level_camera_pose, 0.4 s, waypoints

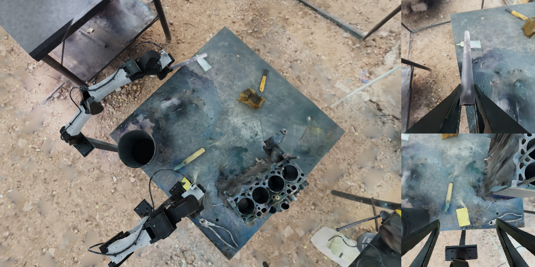R -39 934 -100, 35 88 33, 71 -1 -71, 98. L -170 1099 539, 57 72 39, 57 0 -82, 22. Camera 1249, 0 99 16, 100 0 0
R490734225535588533571499429098 L458775385557572539557500418022

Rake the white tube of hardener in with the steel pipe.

L458780385555575538557500418011
